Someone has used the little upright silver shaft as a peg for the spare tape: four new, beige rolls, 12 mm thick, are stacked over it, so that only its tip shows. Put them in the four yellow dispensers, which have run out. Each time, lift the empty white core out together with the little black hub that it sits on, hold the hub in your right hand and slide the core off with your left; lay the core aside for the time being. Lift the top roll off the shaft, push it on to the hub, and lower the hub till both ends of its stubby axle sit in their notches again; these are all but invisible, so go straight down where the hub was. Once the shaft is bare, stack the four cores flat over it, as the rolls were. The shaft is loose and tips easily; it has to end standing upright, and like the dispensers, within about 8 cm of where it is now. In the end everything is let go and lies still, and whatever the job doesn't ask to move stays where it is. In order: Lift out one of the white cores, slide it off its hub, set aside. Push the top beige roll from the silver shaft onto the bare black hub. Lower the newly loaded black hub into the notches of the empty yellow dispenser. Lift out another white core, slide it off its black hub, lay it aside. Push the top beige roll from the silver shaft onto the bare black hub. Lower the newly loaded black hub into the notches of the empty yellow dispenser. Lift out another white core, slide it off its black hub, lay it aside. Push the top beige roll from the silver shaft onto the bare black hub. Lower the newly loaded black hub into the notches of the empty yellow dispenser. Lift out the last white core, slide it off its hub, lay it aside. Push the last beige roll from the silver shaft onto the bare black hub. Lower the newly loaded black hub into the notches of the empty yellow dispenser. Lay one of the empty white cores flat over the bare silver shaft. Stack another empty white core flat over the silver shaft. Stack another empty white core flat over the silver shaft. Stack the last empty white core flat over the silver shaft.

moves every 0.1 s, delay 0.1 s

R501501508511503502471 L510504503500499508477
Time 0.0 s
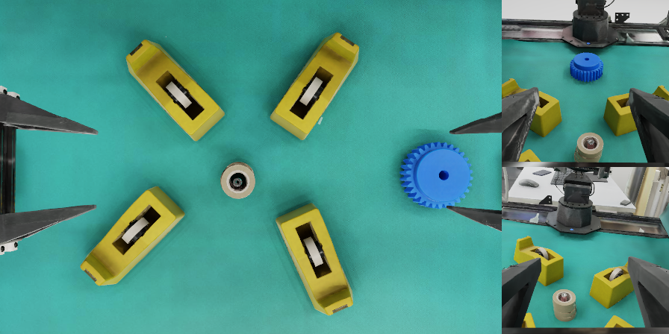C588 R551612251400501505505493600066 L468611252600509502503494400066

R501501516521506504471 L520508505499498516477
R502500519528507506482 L529513509496496524487
R503498518529507507500 L533515511493495529500
R504497513530505507500 L528516512484490527500
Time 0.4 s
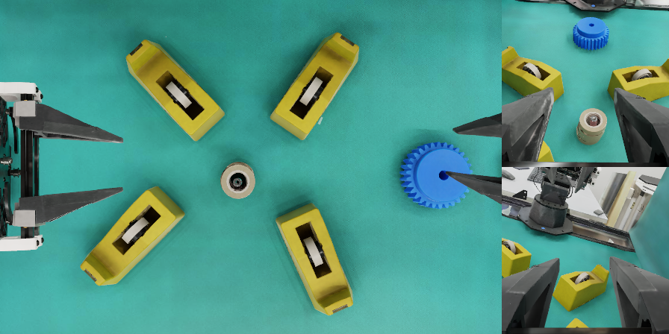C588 R551613258401494511513463592037 L476620254593537504508492401043

R504497510530504506500 L522513510476485522500
R505499506531503505500 L518509511473480518500
R505500502531502504500 L515510511475478518500
R506504498531500504500 L513508513477476517500
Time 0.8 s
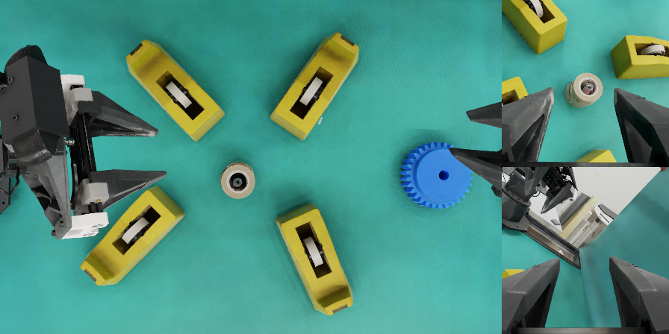C588 R553612261402484510519431570037 L482629258576564507536467413043

R506506495531499503500 L511508514478475516500
R507509492530498502500 L510509516480473516500
R508513488530497501500 L508509516482471516500
R509517484529495501500 L507507516484469516500
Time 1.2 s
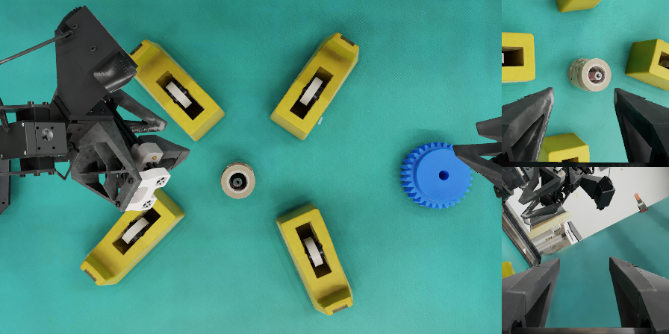C588 R555615260402480500519410538037 L484637263556582510571459443043

R510520481529493500500 L506507516486469515500
R511521480525492499500 L504506516488468515500
R511520480522492499500 L502506517490467514500
R509516483516493500500 L501504518492465514500
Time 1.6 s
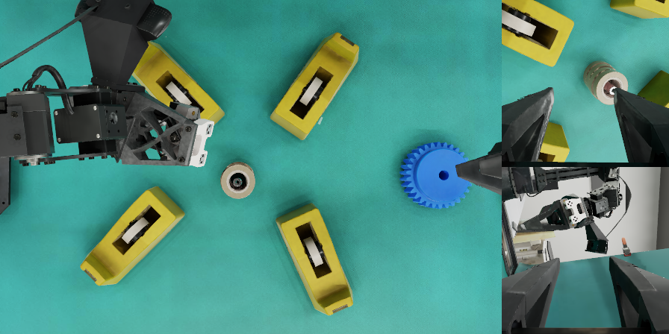C588 R558621253403483485516402506037 L484644269531594513594471485043

R507513486511494499500 L501503518494465514500
R504507492505496499500 L499502519496464513500
R502504498 L498502518498464513500
L497500518501464513500
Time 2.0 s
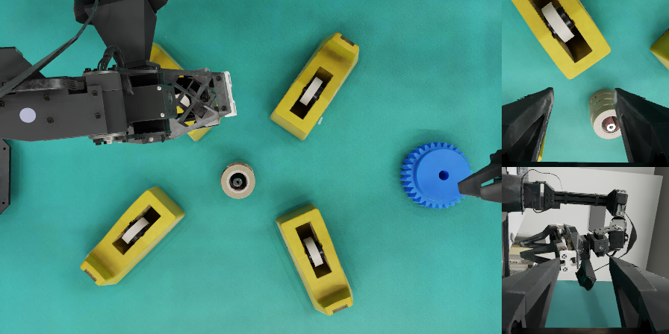C588 R560623250404486477515401497037 L482649275505599515595490531043

L496500517502463514500
L496501515504467512500
R500500503 L495503515505470511500
R500500502 L495512510504482507500
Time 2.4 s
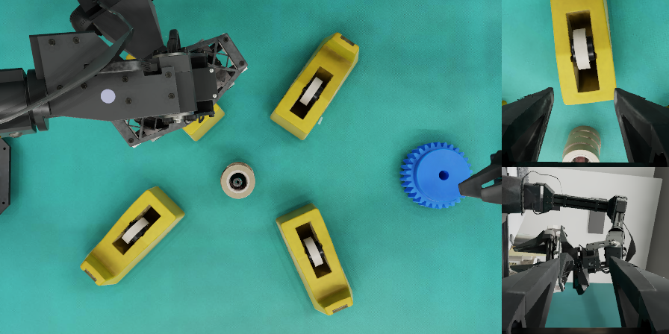C588 R560624250404486477515401497037 L478653280481597515574504568043

L495519505502492503500
L498516502
L498513501
L497505501
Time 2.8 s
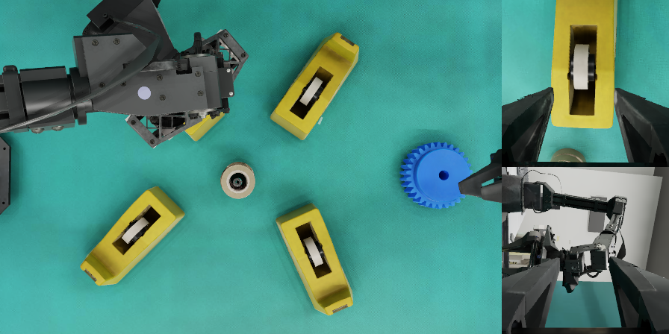C588 R560624250404486477516401497037 L478661281477596515569505572043

L497498501
L498494501
L497493501
L497493501
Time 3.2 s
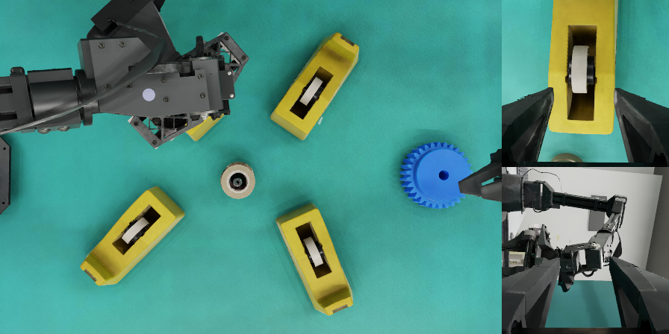C588 R560624250404485478516401497037 L478663281477596515569505572043

L497493500
L498493500
L498493500
L499492500
L499493500
L498493500
L500492500
L498493501
L499493500
L499493500
L499492501
L498493501
L499492500
L499493500
L500492500
L500493499
L500493500
L500493500
L499493501
L499493500
L500496501
L498499501
L498500501501501499500
L497502501
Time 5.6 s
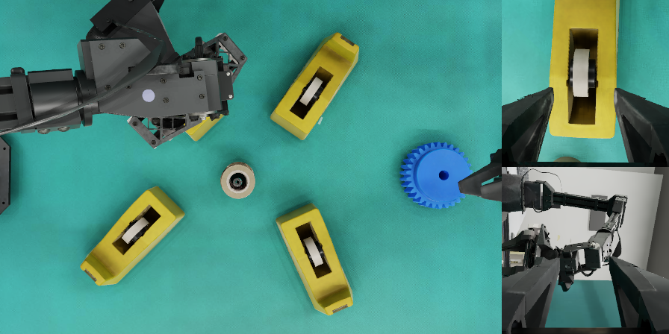C588 R560624250404486478515401498037 L477664281476596515569505572043

L499503501
L500504500
L500504501
L499506500
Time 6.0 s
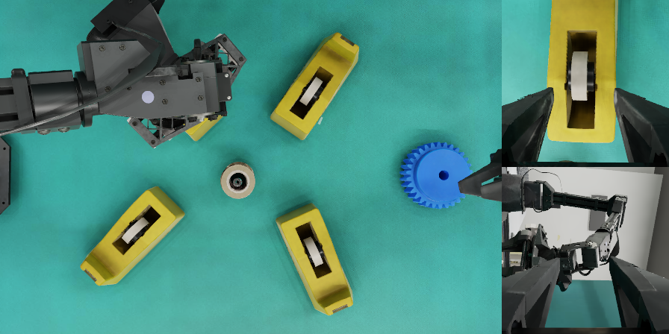C588 R560624250404485478515401498037 L477665281477596516569504572043

L499505500
L498504499500501501500
L499503500
L499504500
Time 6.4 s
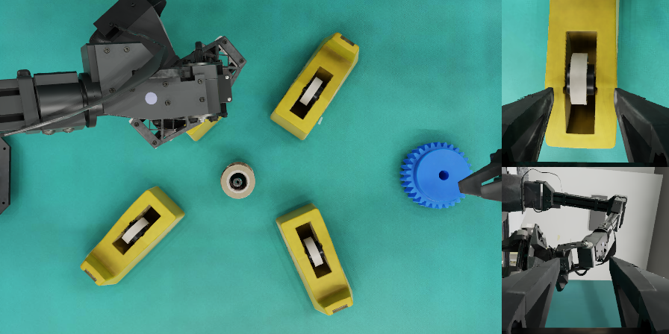C588 R560624250404485478515401498037 L477667281477596516569505572043

L499503501
L498504500
L500500500
hold
L500500499
L500499499
L500498499
L499498499
L500496499
L501495498
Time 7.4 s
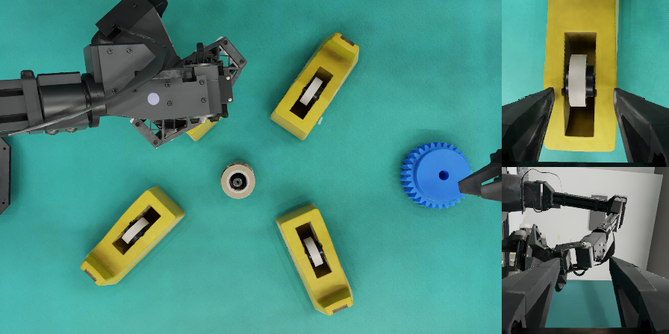C588 R560624250404485478515401498037 L477667281476596516569505572042

L502495499
L502495499
L503496499
L502496499
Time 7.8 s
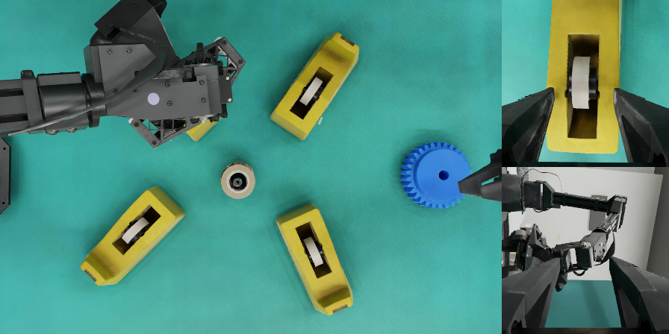C588 R560624250404485478515401498037 L477667281475596516569506572042

L503495499500500498460
L503496499500500498460
L503496499500500498472
L503496500500500498490
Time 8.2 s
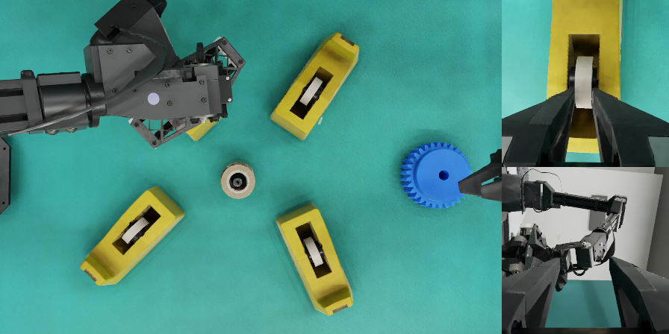C588 R560624250404485478515401498037 L477667281476596516569506572011

L502495500500500499490
L503496499500500498490
L503496500
L503496499
L503496500
L503495499
L504487499
L506476500501501497490
L505465500501500497490
L505455501501501496490
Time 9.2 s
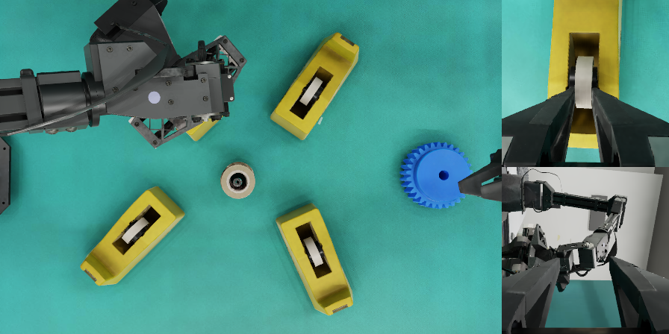C588 R560624250404485478515401498037 L477664281475596516569506572011

L506445500501503496490
L508439498501505497490
L507452498503515499490
L504469499506526501490
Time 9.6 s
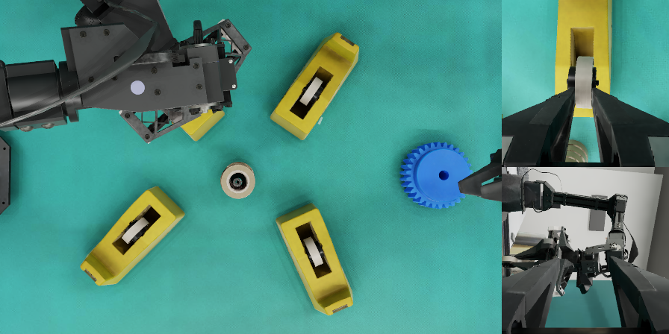C588 R560624250404485478515401498037 L479648282476595518574506567011

L506478499507532501490
L508479500508534500490
L508481500508533499490
L508483501509533499490
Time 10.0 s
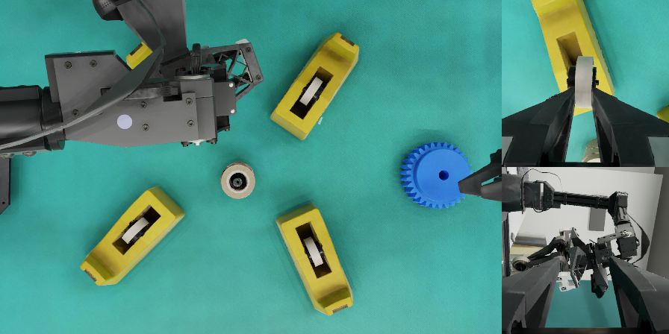C588 R560624250404485478515401498037 L482644282483593533594505533011

L509482501509533498490
L508483500508534498490
L508483500508534497490
L509483500508533496490
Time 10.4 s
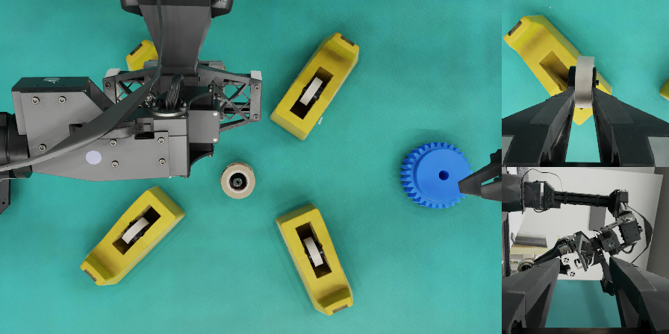C588 R560624250404485478515401498037 L486640283499590544600504493011

R491497506500499503500 L509483502508533495490
R482497512500498504500 L509484502507533494490
R466498524500497506500 L509484501506533493490
R456499530500495507500 L510485500506534493490
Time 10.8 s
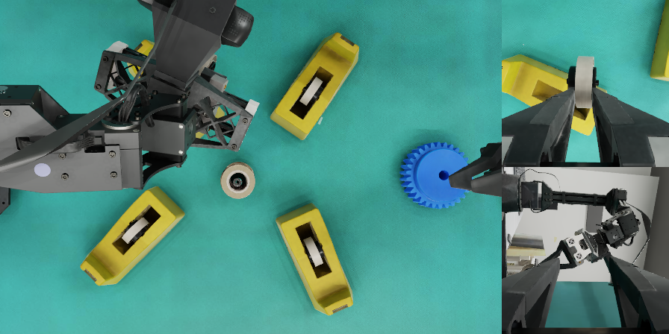C588 R555624254405483476518402497037 L490637282522586546588503453011

R449500535499494509500 L509484501506532492490
R447499535499494510500 L509484500505532492490
R446498536499494510500 L509485500504532491490
R446497535500494510500 L509484500503532490490
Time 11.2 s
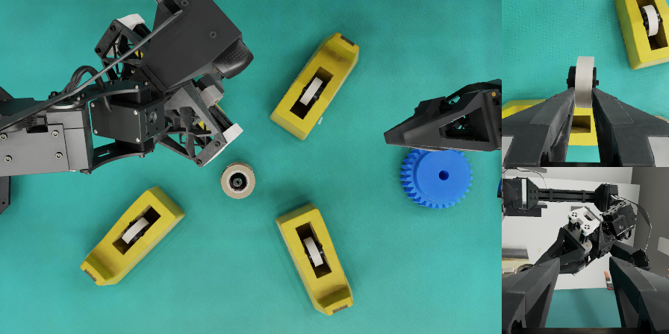C588 R536625267408474470527404502037 L494633281545582536561502421011

R446496536501494510500 L510483500501531489490
R446494535501494511500 L510483499500530489490
R451493531502494510500 L512480501499530489490
R456492528502494509500 L513479501498529488490
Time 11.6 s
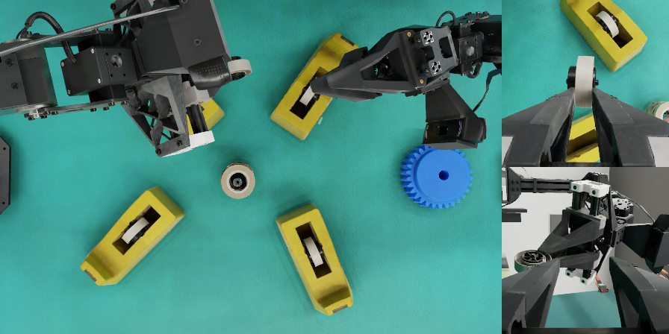C588 R517626281413464465537407504037 L498630279562577515522501403011

R466491521502495508500 L514474500497519490490
R474490517501497507500 L515470500497509492490
R486490508502498505500 L513477499498503495490
R494490501502499503500 L509486499499501497490
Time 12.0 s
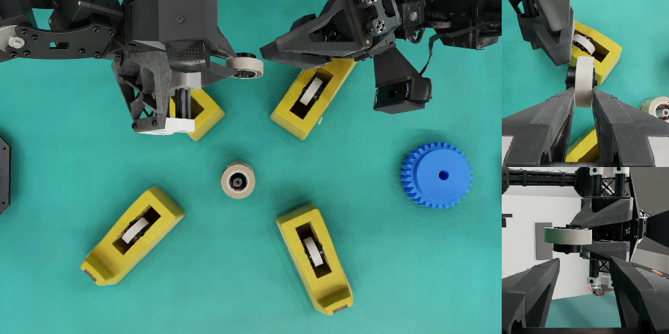C588 R506627288417460462542409505037 L501623279568573501505497400011

R499489498 L506490501
R500489497 L505492501500500497490
R500488496 L505492501500500497490
R500489496 L505491501500500497490
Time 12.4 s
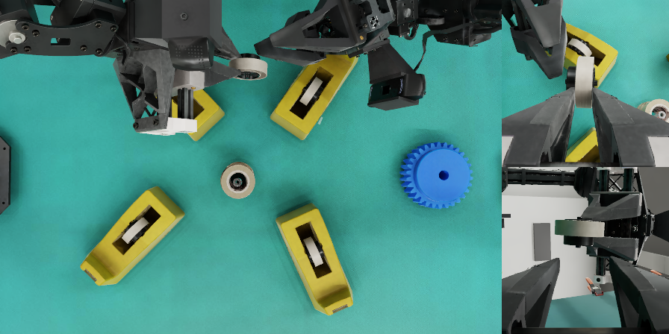C588 R506627288417459462542409505037 L501623278568573500504497400011

R500489497502499502500 L505492502
R500489497 L505492501500500497490
R500489497 L504492502500499497490
R501489497502499503500 L504493501500499497490
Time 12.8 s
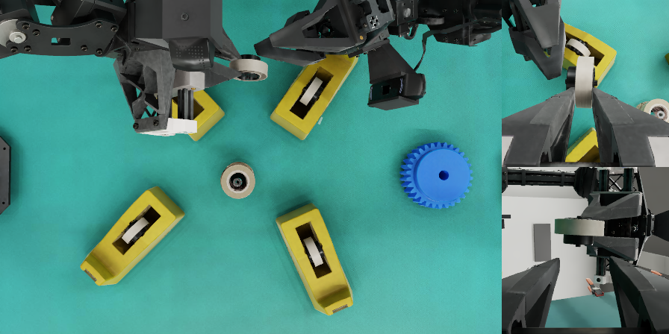C588 R506627288417459461542409506037 L501623278568573500504496400011

R501489497502500503500 L505493502500499497490
R501490498 L504493502501499497490
R501489497 L504492501
R501489497 L504492503500499497490
R501489497502499502500 L504492501
R501490497 L504493500
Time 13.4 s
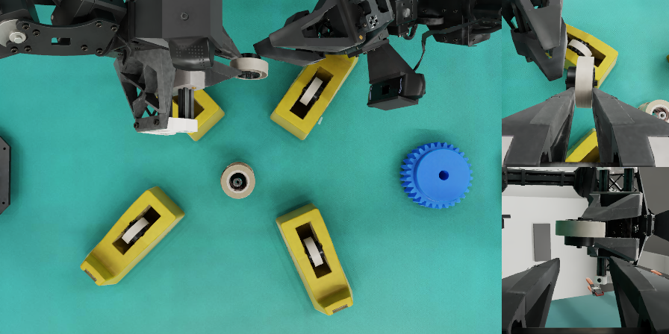C588 R506627288417459462542409506037 L501623278569573500504497400011

R501489497 L503493501
R501488498502500502500 L504492501
R501489497 L504492501
R501489498502500502500 L504493501
R501488498502500503500 L503493501
R501488498502500503500 L504493501
R501489498502500503500 L504493501
R501489498502500502500 L503493501
R501489497502499502500 L504492502
R496487494502500502500 L504493501
R490484492503500503500 L504493501
R486482490502500502500 L504493500
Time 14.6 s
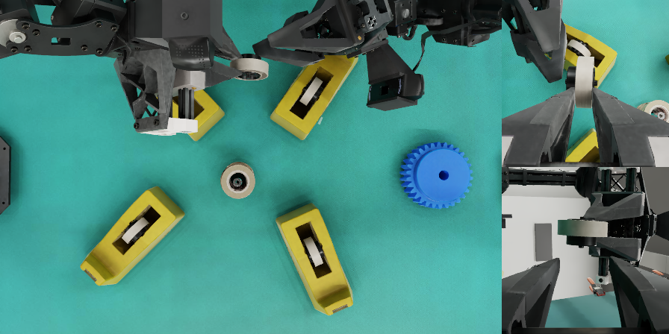C588 R504627287417460462541409506037 L501623278569573500504496400011

R486480492502500502500 L504492502
R488481494502500503500 L504493502
R490480497503500503500 L504494501
R495483494502500503500 L503495501
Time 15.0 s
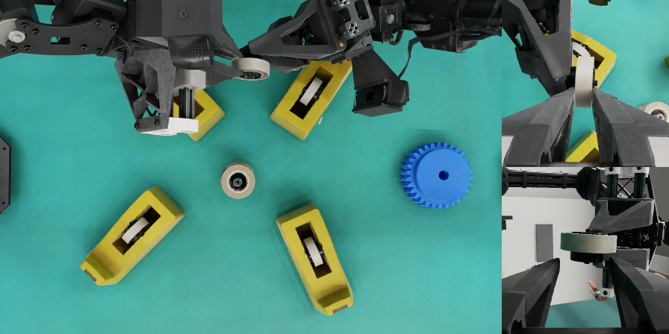C588 R500625286417460461541409505037 L502622278569572500504496400011

R499488493 L502496501
R501489494 L502496502
R502488495501500503500 L502496502
R502489496502500503500 L502496501
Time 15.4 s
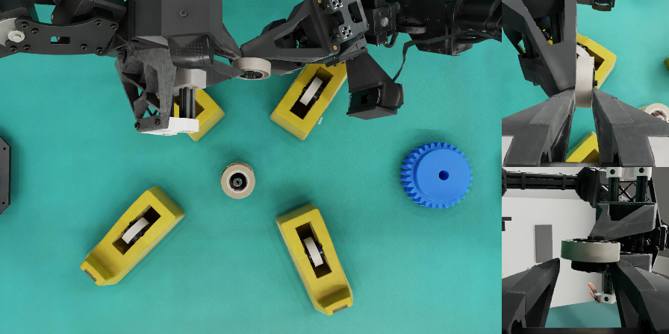C588 R499625285417460462541409506037 L502622278569572500504496400011

R502488497502500503500 L502497501
R502488496502500503500 L501497501
R502490496 L501497502
R502489497 L501497502
R502490497 L501498502
R502489497 L501498501
R503488497502500502500
R502489499 L501497501
R502489497 L501498502
R503489496502500502500
R503490496 L501498502
R502489496
R503489496
R502489496502499503500
R502488497502500503500
R503488496502500503500
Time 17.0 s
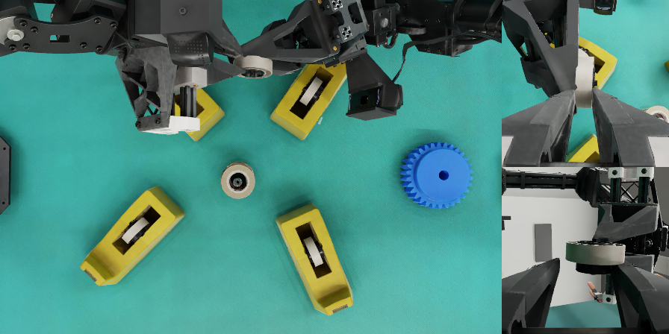C588 R499625285417460462541409506037 L502621279570571500504496400011

R502488497502500503500
R502488496502500502500
R502489496
R502489496
R502488497
R502488497502500502500
R504487499502500504500
R507486500502500505500
R507485499502500505500
R507486500502500505500
R506487500502500504500
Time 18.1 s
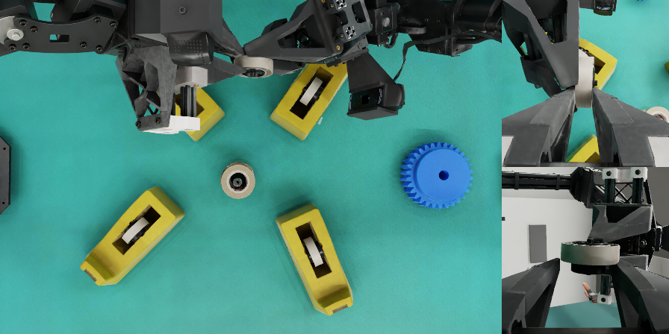C588 R500623285418457461544410506037 L502621279570571500504496400011

R504489499502501503500
R503490499502501503500
R504491499
R503490498
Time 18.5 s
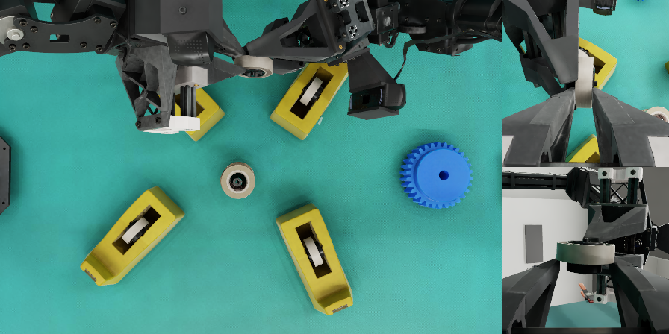C588 R500623285419456461545411506037 L502621279570571500505496400011

R503490500
R503490500
R503491498
R503490499
R503491499
R503491499
R503491499
R503490500
R504491499
R503491498
R503491498
R503490499
R503491499
R503491498
R503490499
R503490499
R503490499
R503491498
R503491500
R503491499
R503491498501500502463
R503491498501500501463
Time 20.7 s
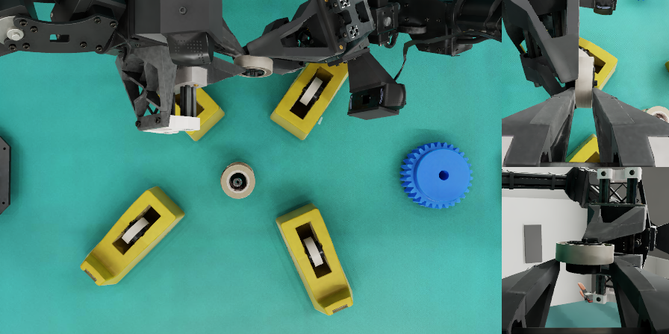C588 R500623285419456461545411506023 L502621279570571501504496400011

R503490498502500502477
R503490498502500502479
R503491499502500502479
R503490500502501502479
R503490499
R502491499
R503491499
R503489500
R503490500 L499499492
R503490500 L498499485
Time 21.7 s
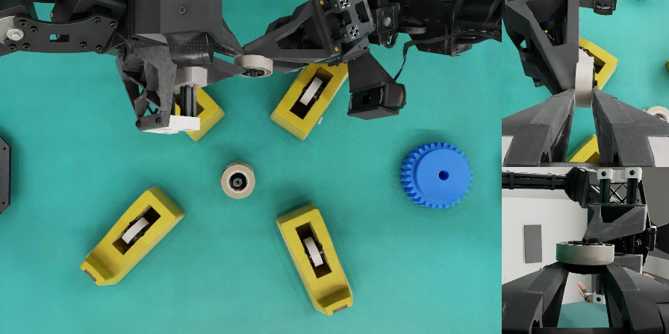C588 R500623285419456461545411506022 L502621279570571501505496400011

R503490498 L498498477
R503490498 L497498472
R503488499 L498500464502502500490
R503490498 L498503458503502500490
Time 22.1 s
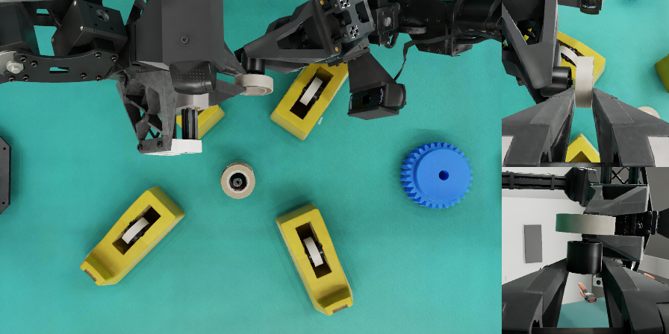C588 R500623285419456461545411506022 L503621271570572501506496400011

R503489499 L498519452511500506490
R503489500 L499533450519498510490
R503490499490494495490 L501537448525499512490
R504488500478488489490 L504536450528499512490
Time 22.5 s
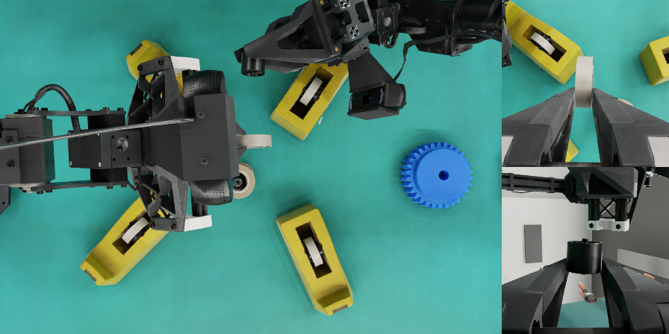C588 R500624285418457462540410516022 L502632252561577518511515402011

R504489499463480482490 L503536452529499512490
R504488500455476478490 L504532453529498511490
R504487500451474475490 L503532453527497511490
R504487500450474474490 L503533452526496511490
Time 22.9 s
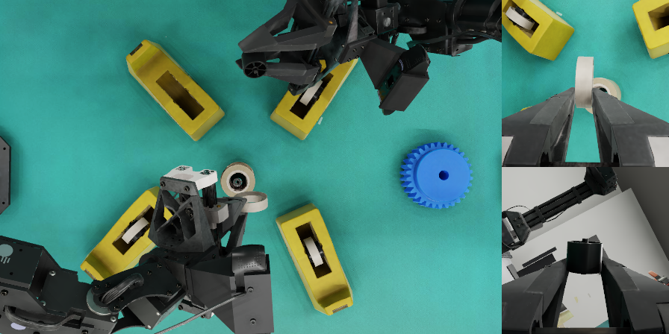C588 R500626283417459463506427568022 L502645239549577542510543410011

R504485499449475475490 L502532451526496511490
R505484499450475475490 L502531451525495511490
R504484500459480480490 L501533457523496509490
R504484498467484485490 L501534464520496507490
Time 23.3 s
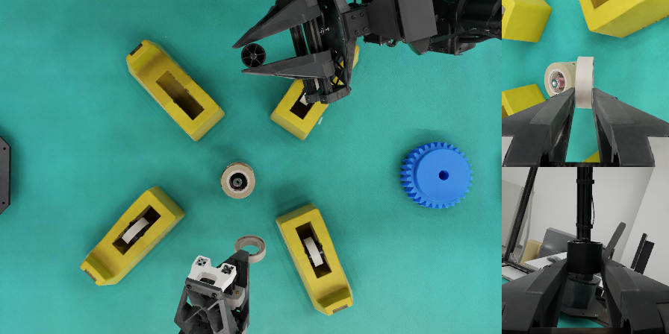C588 R501627281415463463465489593022 L502659222535568565505567426011

R504485499483491493490 L500533480513498504490
R504483499495497499490 L499529492506499501490
R505484498502500503490 L500522502503499499490
R505484499503500503490 L501515503
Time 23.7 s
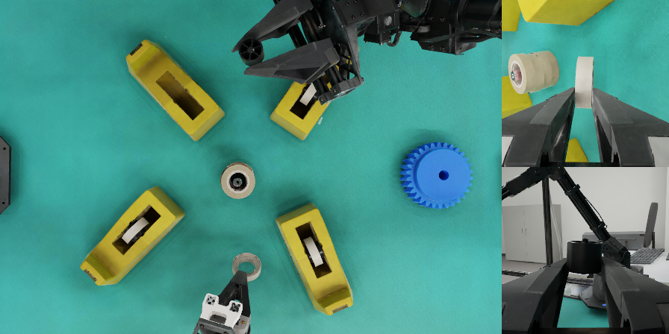C588 R501627281414464463458509590022 L501671217530563572502574433011

R504483500503500503490 L501506503
R505483499503500503490 L500499503
R505484500503501503490 L499497504
R504483499503501504490 L500495504
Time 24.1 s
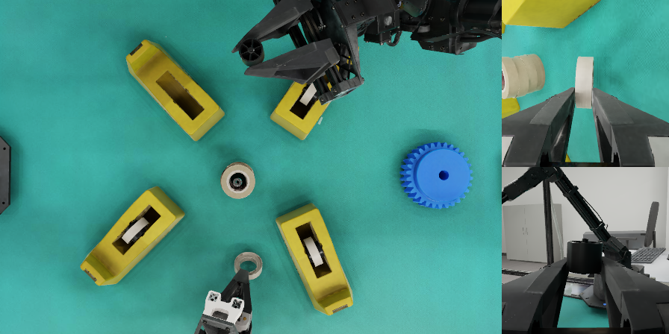C588 R501626281414463463458509590022 L502674217530563571503574433011

R504483500503501504490 L499495505
R504483498503500503490 L500495504
R504483499503501503490 L500495504
R504484499503501503490 L499496504
R505483499503501504490 L499495504
R504483498503500504490 L500495504
R504483499503501503490 L499495504
R505483499503501503490 L499495505
R504483498503500503490 L499495504
R504483499503501504490 L500495506
R504483498503500504490 L499495505
R504484498503500503490 L499495504
R504484498503500503490 L500495504
R504484500503501503490 L499495505
R504484499503501503490 L499495505
R504484499503501503490 L499495505
R504484499503501503490 L499495505
R504484498503500503490 L499494505
R504483498503500504490 L499495505
R504483499503501504490 L499494505
R504484499503501503490 L500495504
R504484499503500503490 L500495504
R504485499503500503490 L500495504
R502486498504500506490 L499495505502499499540
R501488498505500509490 L499495505502499499540
R500489498505500510490 L499484498501500498540
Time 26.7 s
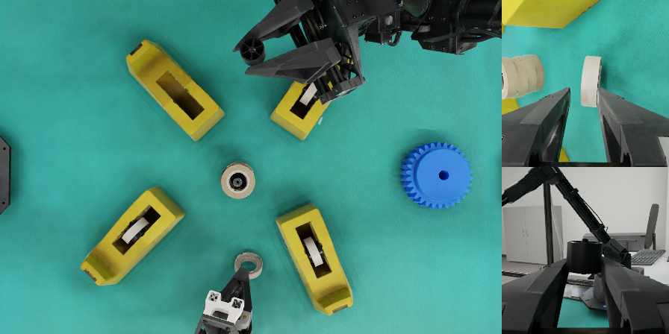C588 R501626281416461463457507590022 L502674217530563571503574433039

R500488499505500510490 L498475492500500497526
R501487497504500508490 L496471504492500498513
R501486496504500506490 L495469519484500499505
R501487497503500504490 L494473535476499499500
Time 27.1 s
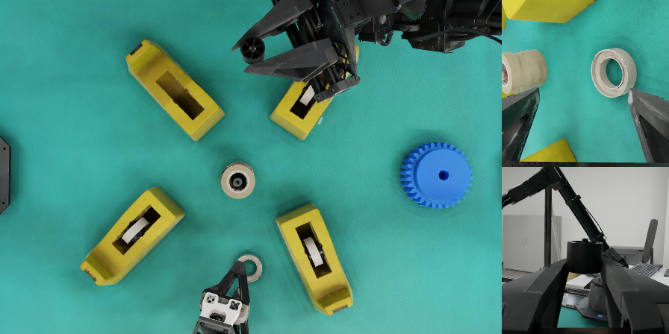C588 R501627281418457462457503590022 L500670217530569566501569427065

R500487498503500503490 L496477548472497500500
R500486497503500504490 L496481550470498500500
R501487497503500504490 L495483547470499500500
R501487497503500503490 L495483544469499499500
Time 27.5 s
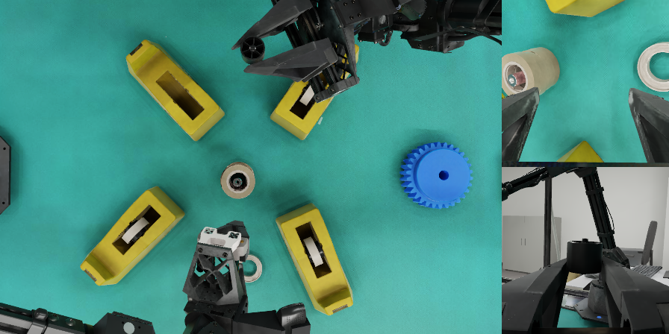C588 R501627282418457462457502590022 L500667232526589538501539408065

R501488497503500503490 L495484542469498500500
R501488497503500503490 L496487538472498499500
R501488497503500503490 L496491535475497499500
R501488498503500503490 L495502524485498500500
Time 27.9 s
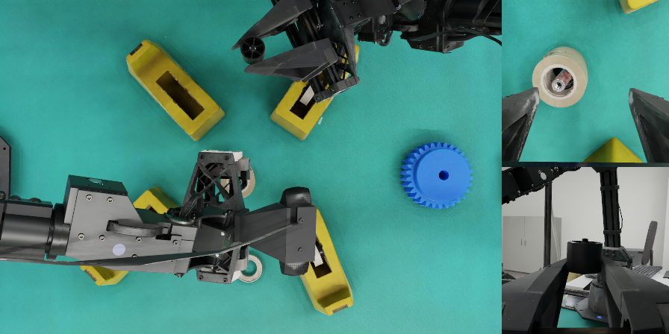C588 R501627282418457462457503590022 L499664245524597506502505400065

R501487496503500503490 L495510515493499500500
R501487497503500503490 L495509504
R501487496503500503490 L496506499
R501487497503500503490 L495504500
